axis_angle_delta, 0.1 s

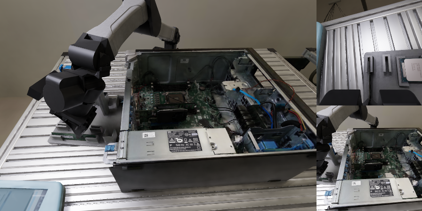R 587 -70 39, 34 -52 -79, -93 -32 -19, 2. Camera 747 245 451, -64 -26 -73, -39 92 2

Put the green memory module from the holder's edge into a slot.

position: 0.0 0.0 0.8; rotation: -0.50 0.87 -0.02 0.4; gripper: 0.0
